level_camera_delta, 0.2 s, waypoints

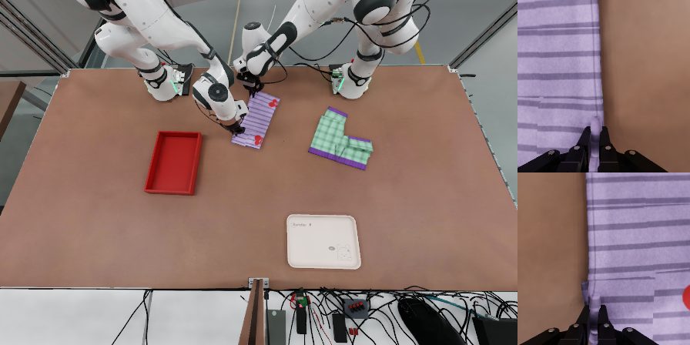R -135 907 540, 5 99 13, 94 0 -35, 12. L -50 907 784, -5 99 -11, -93 -1 36, 12. Camera 939, -1 94 33, 100 2 0

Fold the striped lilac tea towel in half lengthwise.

R489449508500507500488 L513447492498508500488
